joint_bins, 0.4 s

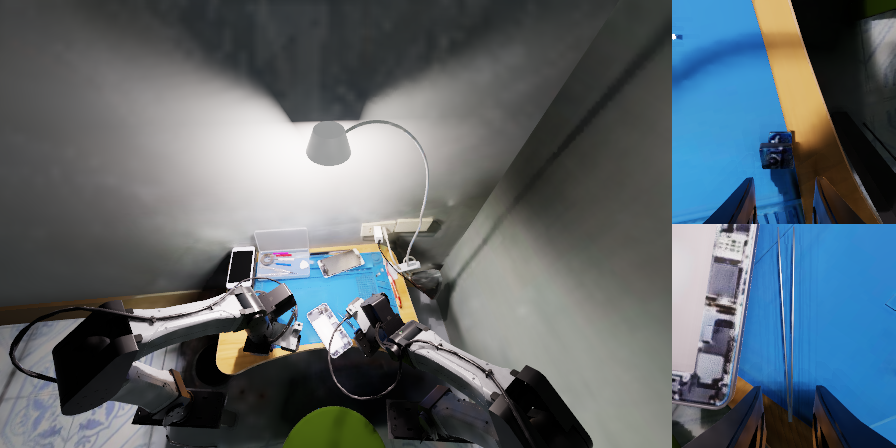R joints 39 71 27 -18 -4 -6, 199 -138 31, 32 33 -89, 72 -70 -1, 26. L joints -49 89 49 -50 2 44, 155 122 34, -3 -3 -100, -100 6 3, 29. Camera -57 -52 844, 62 0 -78, 4 -100 3

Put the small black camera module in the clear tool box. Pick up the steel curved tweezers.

129 137 126 139 130 129 54 128 131 124 135 129 126 73
